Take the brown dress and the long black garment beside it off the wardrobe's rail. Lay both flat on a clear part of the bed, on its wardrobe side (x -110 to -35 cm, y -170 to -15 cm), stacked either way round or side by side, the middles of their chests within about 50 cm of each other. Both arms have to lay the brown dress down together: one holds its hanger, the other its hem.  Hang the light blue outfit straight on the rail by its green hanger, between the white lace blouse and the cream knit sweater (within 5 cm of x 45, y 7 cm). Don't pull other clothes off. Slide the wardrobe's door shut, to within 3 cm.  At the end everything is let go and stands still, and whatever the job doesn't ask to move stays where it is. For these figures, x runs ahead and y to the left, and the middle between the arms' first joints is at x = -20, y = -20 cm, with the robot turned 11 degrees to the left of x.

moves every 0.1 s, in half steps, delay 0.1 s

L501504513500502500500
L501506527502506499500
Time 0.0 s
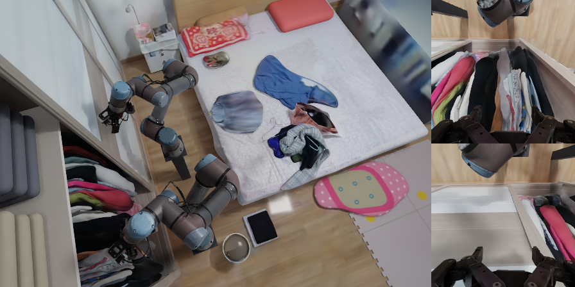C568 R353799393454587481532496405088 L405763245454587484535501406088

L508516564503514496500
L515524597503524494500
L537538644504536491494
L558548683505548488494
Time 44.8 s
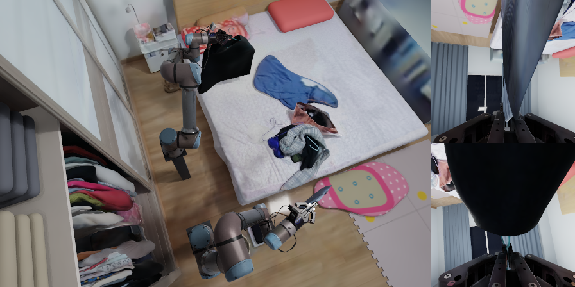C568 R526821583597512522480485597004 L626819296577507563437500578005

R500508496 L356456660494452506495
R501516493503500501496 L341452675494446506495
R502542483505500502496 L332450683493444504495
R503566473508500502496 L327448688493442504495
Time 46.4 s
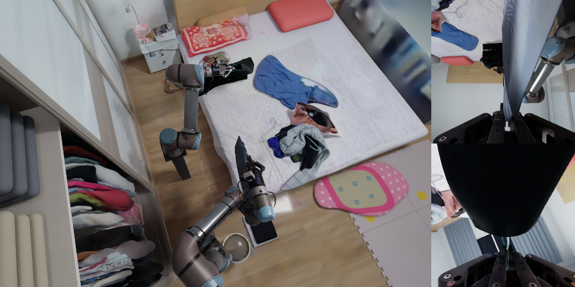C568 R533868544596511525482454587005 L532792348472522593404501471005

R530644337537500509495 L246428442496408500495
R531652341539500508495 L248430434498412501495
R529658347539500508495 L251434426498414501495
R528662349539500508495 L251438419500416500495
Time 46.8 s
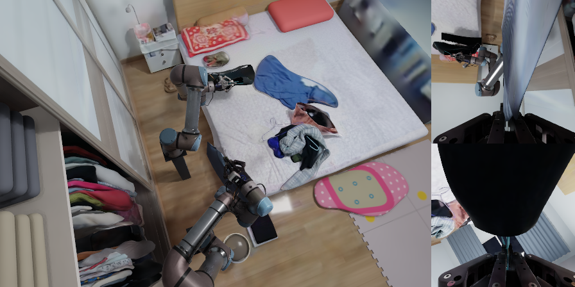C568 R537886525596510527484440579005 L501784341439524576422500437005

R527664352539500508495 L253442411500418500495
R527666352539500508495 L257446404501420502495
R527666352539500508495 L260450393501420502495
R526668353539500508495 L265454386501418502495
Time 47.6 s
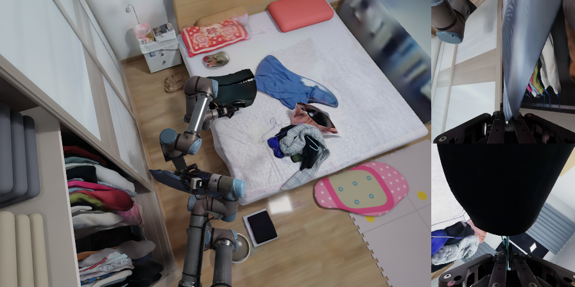C568 R544926490595508529490417555004 L443772316405523519480500402005

R522668375543502515496 L295480337498416505495
R521670381544504517496 L301480332499418507495
R519670386545504519496 L305476331498430513495
R518672389546504520495 L310472331497442515495
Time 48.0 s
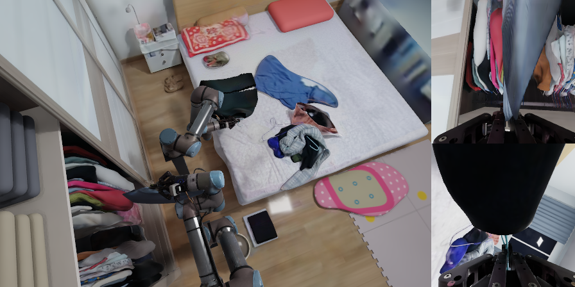C568 R547946475595508530496408539005 L418769298403521486515500401005

R515664400545504519495 L311468342495456516495
R514654410543504520495 L312466348494468517495
R509630431535502517495 L316468367493480516495
R508608448529502516495 L318474382493486513495
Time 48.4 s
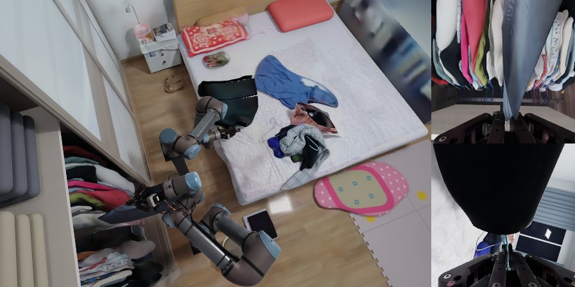C568 R549965464595510530504402522005 L395766279406515468532501405005

R504584466521502513495 L317480398494492510495
R503566476517500511495 L317486410495496507495
R501546486511500508495 L316488417497498506495
R500534488507500505495 L317492421
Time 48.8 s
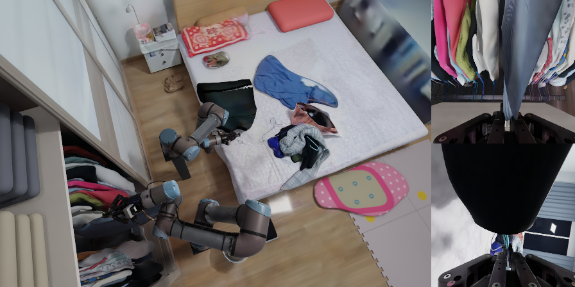C568 R550974460595512530509401513005 L376764269407511465535500406005

R499522494 L316494424
R500514496 L317496426497500504495
R499508498501500502514 L317496426
R499506498501500502514 L316496428
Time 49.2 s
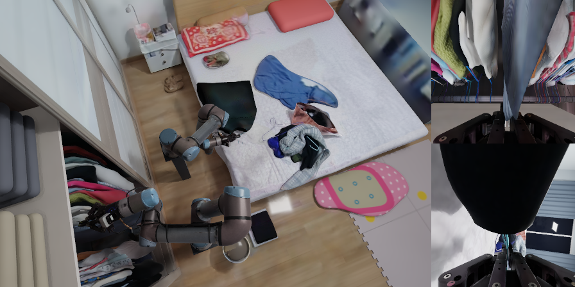C568 R550977459594513531510401511005 L351763259407509465535500406005

R499504498501500502516 L319496429497500504495
R499504498500500500516 L319496429
R499504498500500500513 L333498435
L345498440
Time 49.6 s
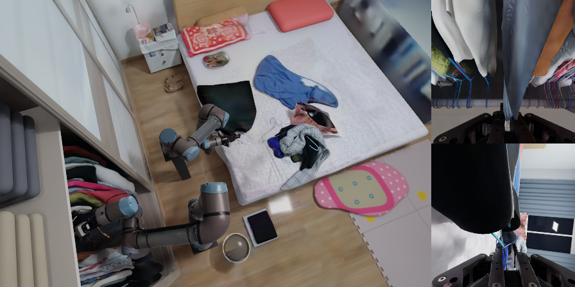C568 R550977459594513531511401510020 L329763251407508465535500406005

R495500498 L368500448499500503495
R492498498 L388500455
R478496494 L415500467
R466496489 L438500475
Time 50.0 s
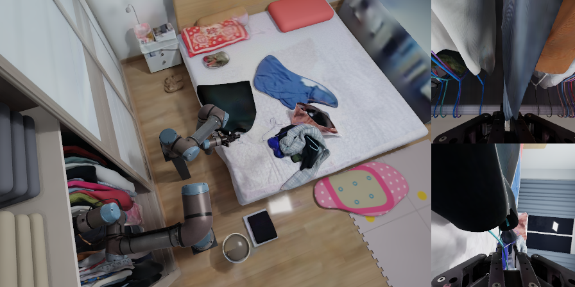C568 R549977459594513531511401510021 L315763245407507465535500406005

R449492483 L460500486
R435490479 L476500490
R438454479487500498500 L485500494
R445418483476500495500 L494498497
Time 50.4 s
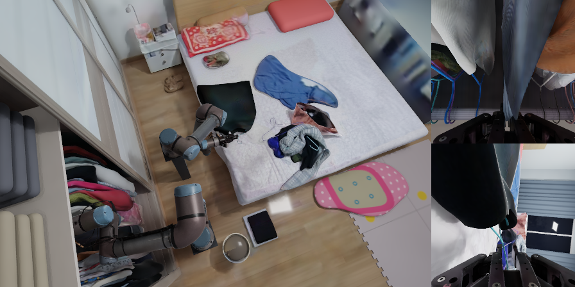C568 R543976457594513530510401511021 L309763243407507465535500406005

R458378487462500494500 L496498497
R470346491453500490500
R477332492449500490500
R481328495448500488500
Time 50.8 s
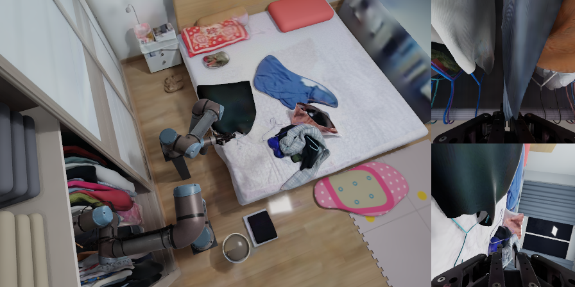C568 R538962455595515528508404526021 L309762243407507465535500406005

R484342495453500490500
R486358496458500491500
R489390497467500493500
R494418497476500495500
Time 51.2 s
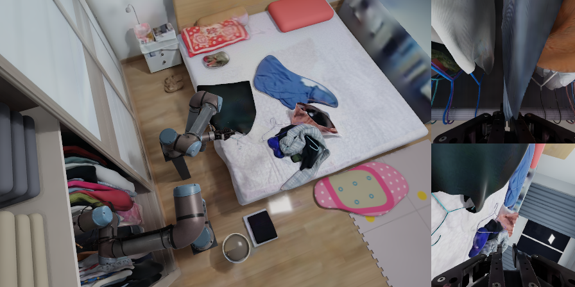C568 R536944454595517525504411545021 L309762243407507465535500406005

R495446498485500497500
R497468499492500498500
R498480501
R500488500
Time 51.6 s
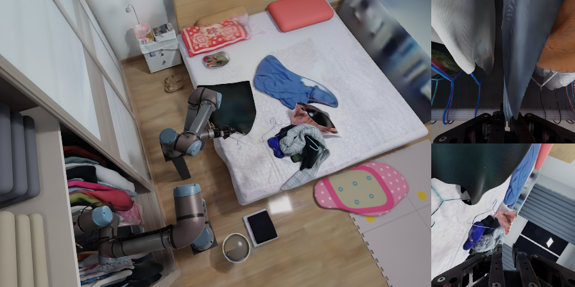C568 R536938454596517524503414550021 L309762243407507465535500406005

R500492500
R500494500
hold
hold
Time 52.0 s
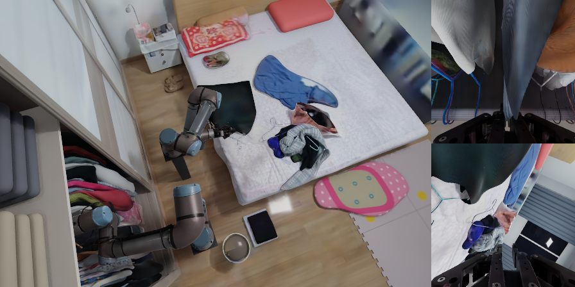C568 R536937454596517524503414550021 L309762243407507465535500406005

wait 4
L495502498
L489502497
L476504493
L464506488
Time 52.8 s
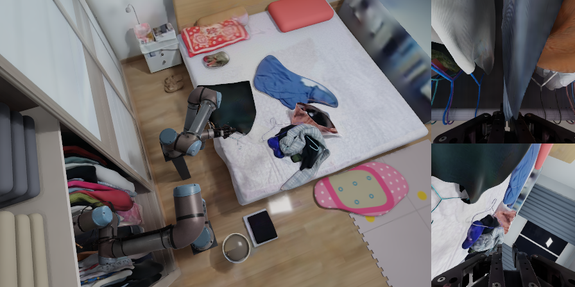C568 R536937454596517524502414550021 L308763243407507465535500406005

L455504484
L449506483
L452504483
L455504484
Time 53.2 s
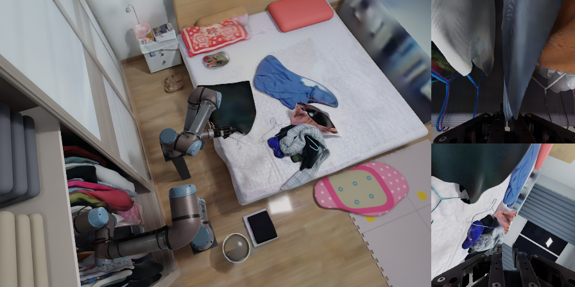C568 R536937454596517524502414550021 L303764241407507465535500406005

L462508485
L465510487
L471516489
L475520489
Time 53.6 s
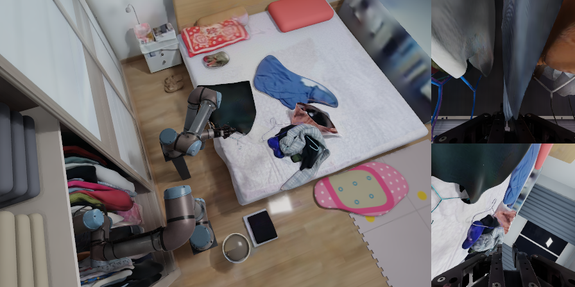C568 R536937454596517524502414550021 L299765240407507465535500406005

L476522490
L479524491
L480524493
L482526492
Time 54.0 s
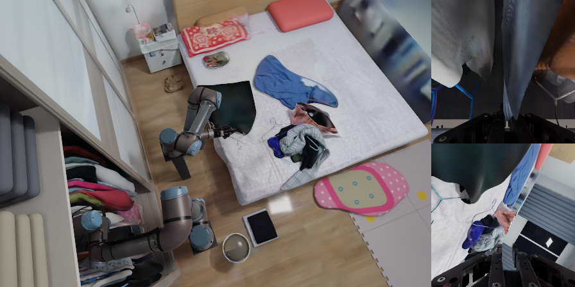C568 R536937454596517524502414550021 L296768238407507465535500406005

L484526493
L487528493
L491526496
L494524497
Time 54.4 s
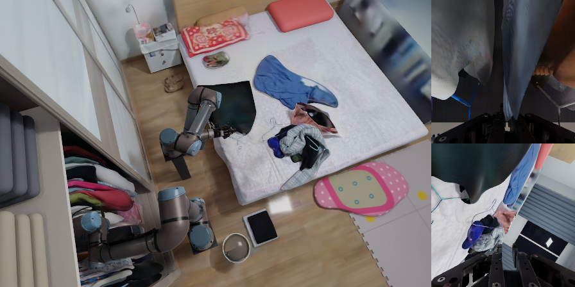C568 R536937454596517524502414550021 L295770238407507465535500406005

L495518498
L497512499
L497508499
L497504499
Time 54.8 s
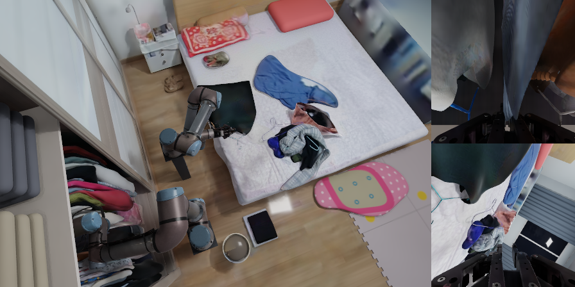C568 R536937454596517524502414550021 L294772238407507465535500406005

L497504499
hold
hold
hold
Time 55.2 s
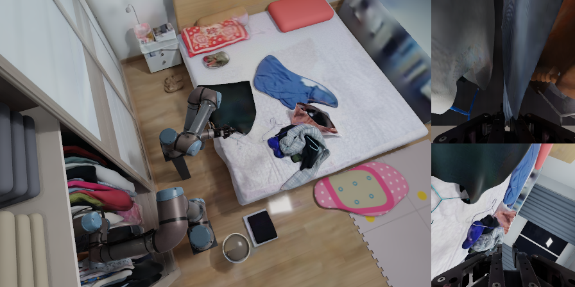C568 R536937454596517524502414550021 L294773238407507465535500406005

hold
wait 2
L502498499500500500521
L502498499500500500521
L502498499500500500521
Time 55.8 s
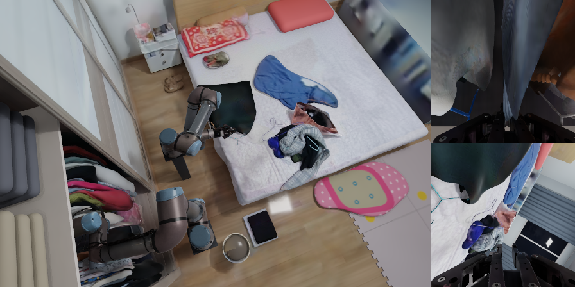C568 R536937454596517524502414550021 L294773237407507465535500406005

L502498499500500500521
L500498500500500500513
hold
hold
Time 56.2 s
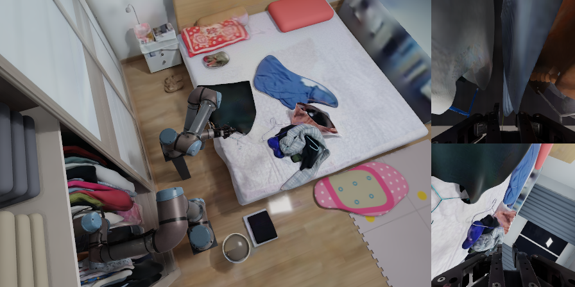C568 R536937454596517524502414550021 L294773237407507465535500406026

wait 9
L506500503
L512500505
L529500511
L546500518
L572500526
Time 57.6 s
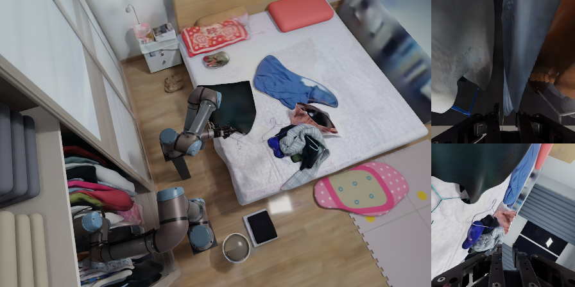C568 R536937454596517524502414550021 L295773238407507465535500406026

L592500534
L639498548501500497500
L681496562503500496500
L716494572503500494500
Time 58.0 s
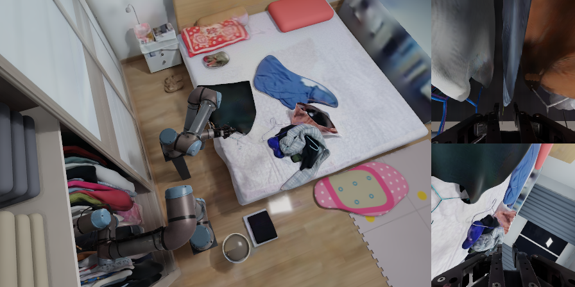C568 R536937454596517524502414550021 L306772242407507465535500406026

L739496580504500491500
R507494512496500500500 L750496583506500490500
R511486524494498501500 L755496585505500488500
R527460553487498501500 L759498583505500488500
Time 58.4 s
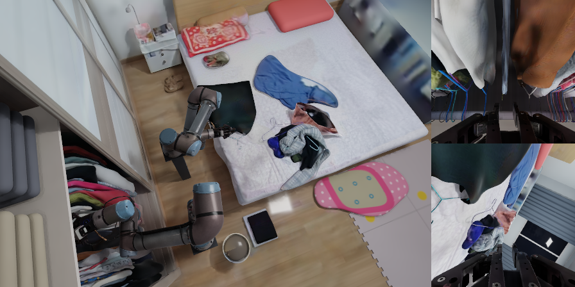C568 R536937455596517524502414551021 L337770253407511465535500406026

R544438579480498502500 L759498583505500488500
R565394608470496503500 L704544546502498467500
R582356631461496504500 L647588510501496444500
R593310629453494506500 L621646474504494417500
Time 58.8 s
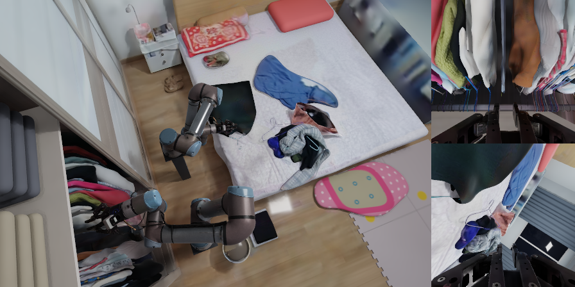C568 R542928465595520523502419559021 L365772261409520465536498407026

R598276622447492507500 L612688454509492397500
R593246588442492507500 L643716441519486382505
R585228558440490508500 L679728435528480374505
R565218510440488511500 L722728422548462377507
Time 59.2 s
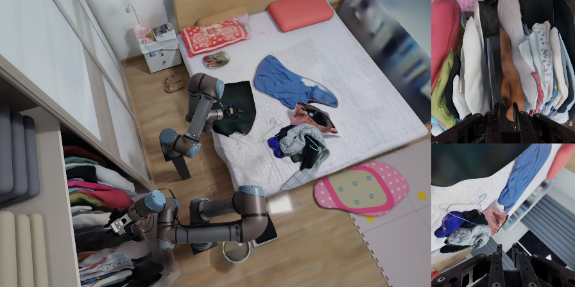C568 R552905479594526521502432573021 L376791256424553463536487408026

R546214472441488512500 L755726411561442379507
R523226423442488514500 L762706400576414398506
R506238387443488516500 L759684395584388417505
R486264348443490518500 L723642362581364448506
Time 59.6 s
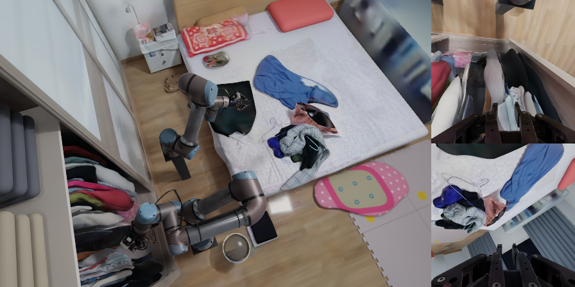C568 R559866477591537518501455589021 L407822242474591469553487416033

R472284319444492519500 L684606333572348474505
R458310290448496522500 L656566283550346495506
R450330269452500525500 L642538238529350507505
R439350250458506528500 L655516208509366511505
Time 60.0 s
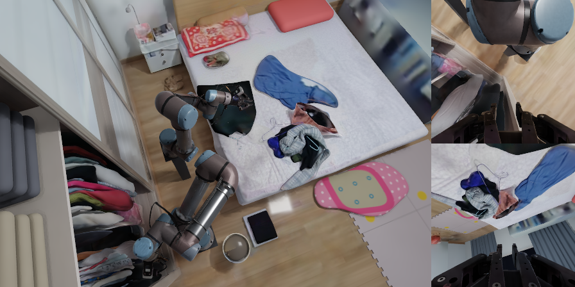C568 R557843458588546512501474597021 L426833223497599485588495453038

R432364238463510532500 L673500193494380510500
R425370230468518534500 L706490200482394508505
R422374228475524537500 L731486211474406503505
R419372227484536537500 L761484236470414499505
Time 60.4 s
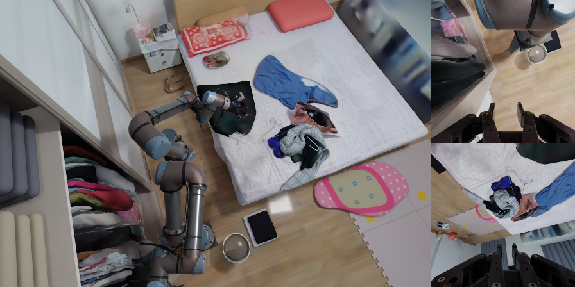C568 R551825428582558500507491599021 L445833187501599485600500504042

R419368227491544537500 L783484256468422492505
R424362228499556535500 L806490289468426488506
R431358227502564533500 L825496315468430484500
R428364227507574528500 L843506351469434481506
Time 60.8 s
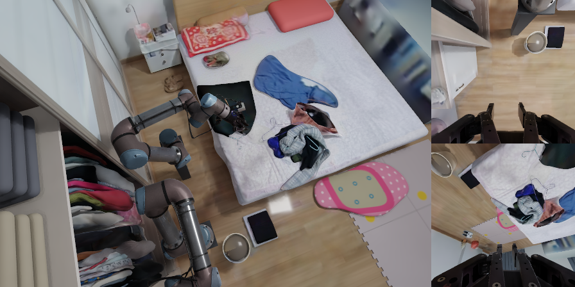C568 R541808391568570481528499596021 L482832153512596473592500540047

R424374224506578524500 L854512379471436477500
R412390222505584518500 L863522417474438473505
R401404219502586512500 L868528446475438471500
R386418220498588508500 L869538485477440467505
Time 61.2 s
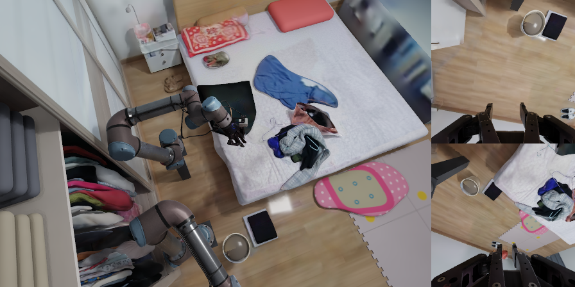C568 R534795362554576465554500584021 L519833140526591468580499561052

R375430222494588506500 L869546514479440466500
R359442226490590503500 L864556554481440462505
R348450230487590501500 L859562582483440461500
R332460239483588498500 L845570619484438459506
